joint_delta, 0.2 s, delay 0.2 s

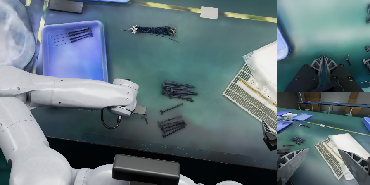R joints 6 51 -33 -120 51 5 33, 254 -402 184, 78 29 -55, 35 -94 1, 81. L joints 26 -48 15 -118 -142 13 71, 240 81 15, 1 0 -100, -12 -99 0, 4. Camera 91 16 1081, 21 3 -98, 13 -99 0

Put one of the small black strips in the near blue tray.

L494504495491490499510496
